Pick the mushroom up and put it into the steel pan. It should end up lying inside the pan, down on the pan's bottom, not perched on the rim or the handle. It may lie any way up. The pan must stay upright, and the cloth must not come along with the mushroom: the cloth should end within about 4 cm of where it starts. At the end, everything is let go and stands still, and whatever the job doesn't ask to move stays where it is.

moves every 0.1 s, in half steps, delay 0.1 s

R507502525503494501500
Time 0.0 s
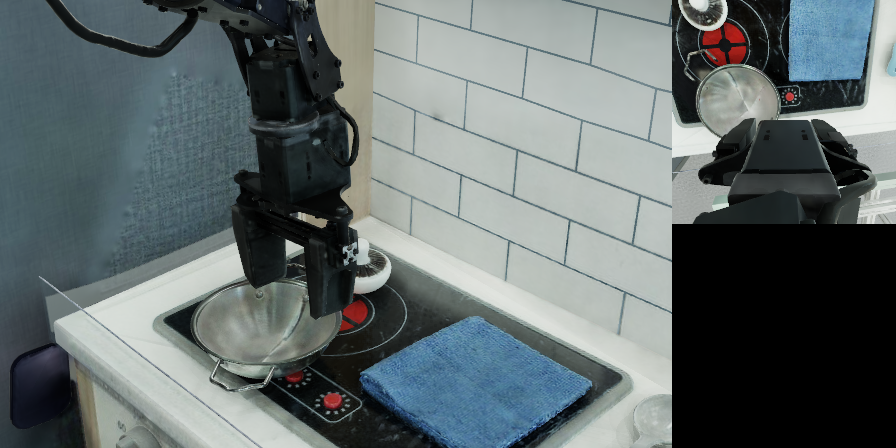C529 R493581374507599491437511577056

R519504551503488503500
R522506566504484505500
R520510572505482507500
R517510558503486508500
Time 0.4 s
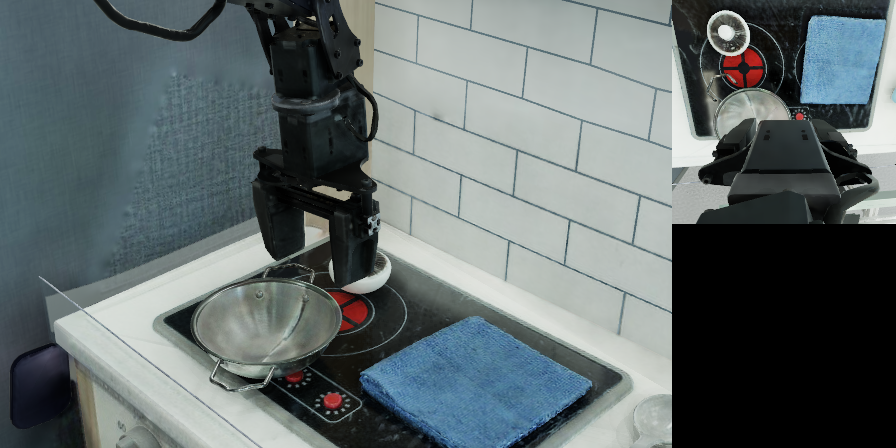C529 R497580385507600495430508571056

R517510558503486508500
R518512561502484506500
R517512558504488505500
R508512533502492506500
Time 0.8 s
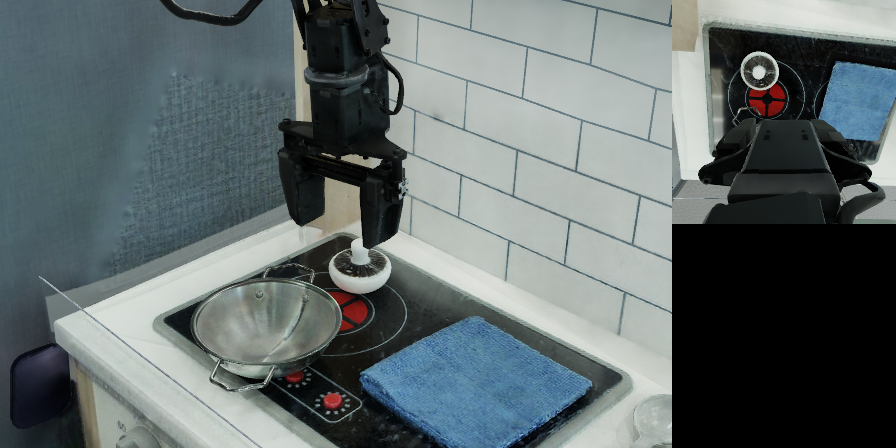C529 R501581396504600498424505565056

R507512525501492504500
R506514528501492504500
R508516527501492504500
R504516522501492504500
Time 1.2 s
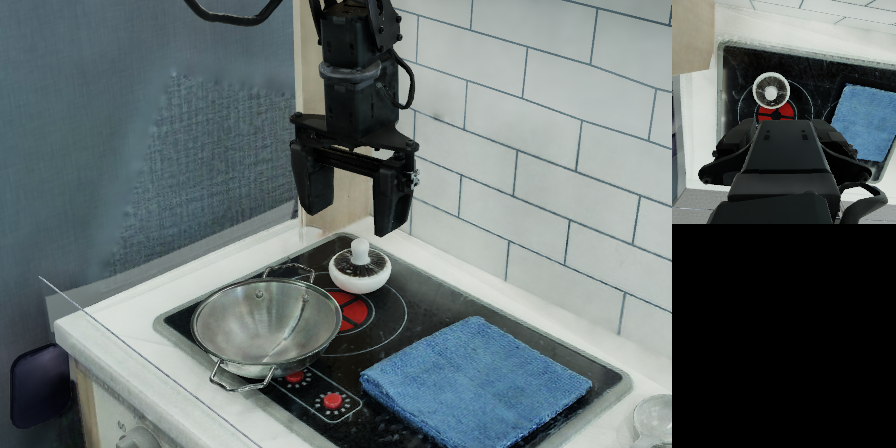C529 R502583401503600499421503561056

R504514518
R504510518501496504500
R504512516499494504500
R504512516501494504500
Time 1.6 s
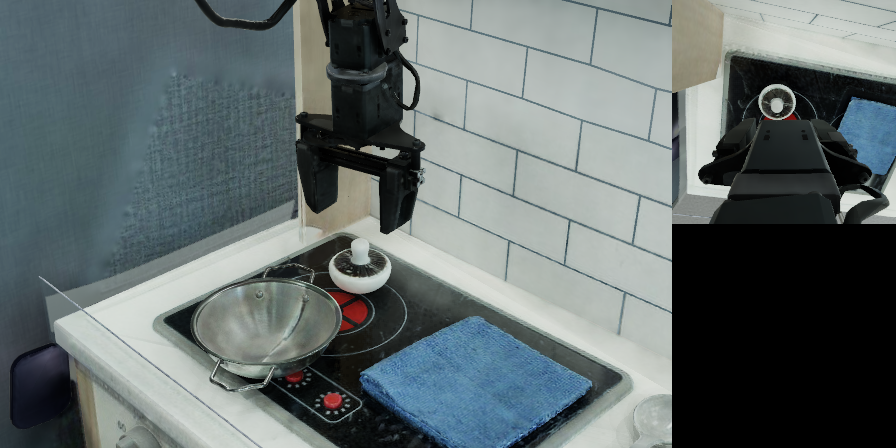C529 R503584404502600500419502559056

R504512516
R503508509
R501506504
R501506502
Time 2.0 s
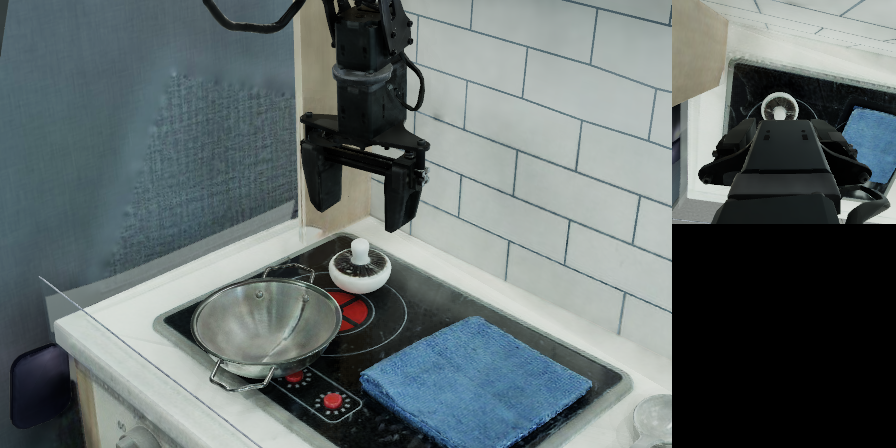C529 R504584405502600501419501558056

R500506500
R501504502
hold
hold
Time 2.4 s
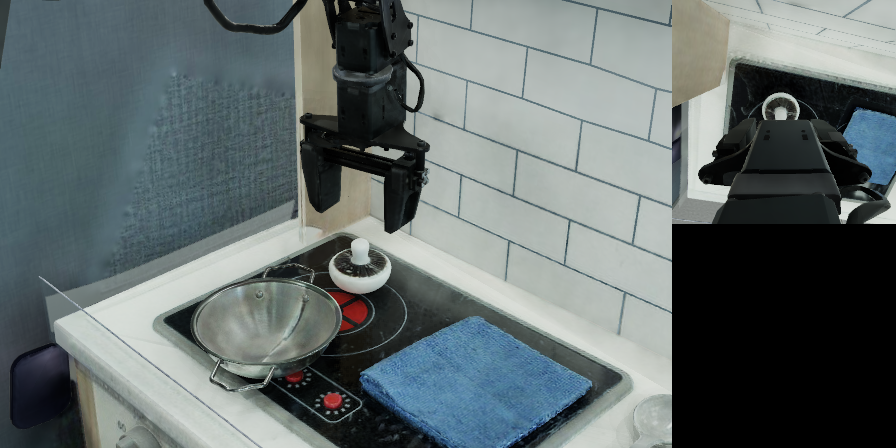C529 R503585406501600501418501557056

hold
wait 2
R501514502
R500524500
R497528499
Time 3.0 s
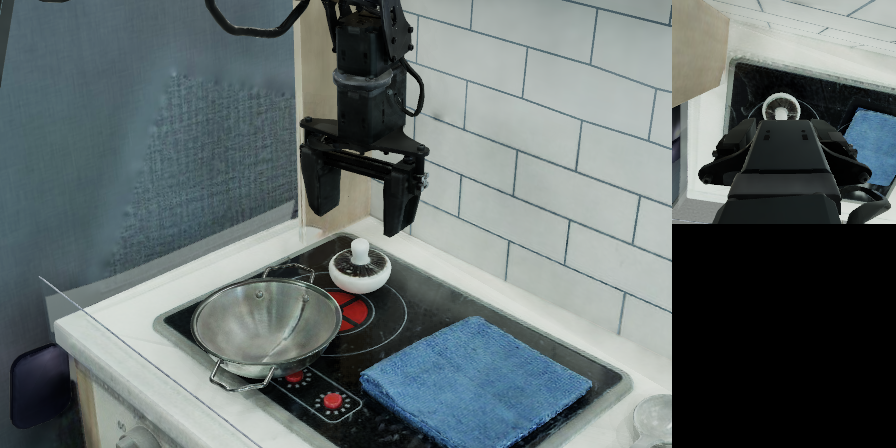C529 R504587406501600501418500557056

R499524498
R499524496
R496520495
R496520495
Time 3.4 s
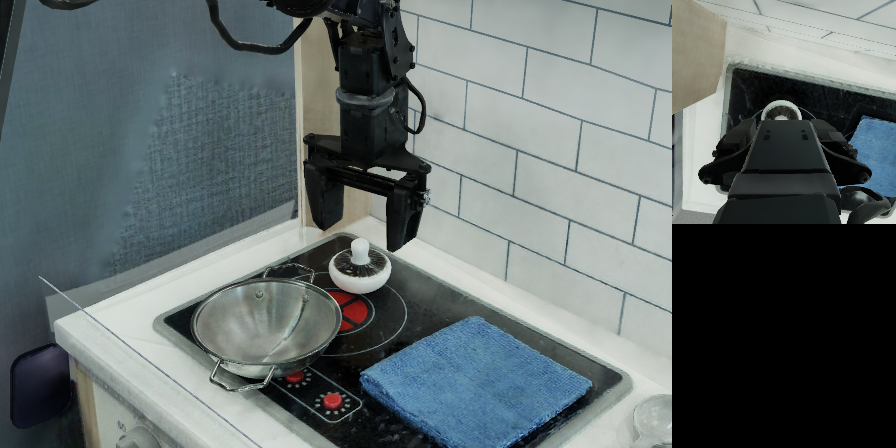C529 R504589407501600501418500557056

R497520497
R497520497
R496514495498500501492
R499506496498500501492
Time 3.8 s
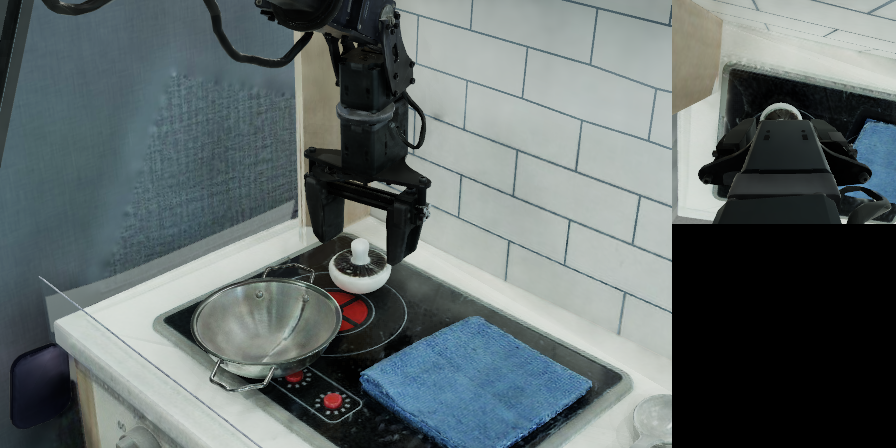C529 R504592407501600501418500557054

R497506497498498501484
R497504497500498500484
R497504497500500500484
R497504497498500501484
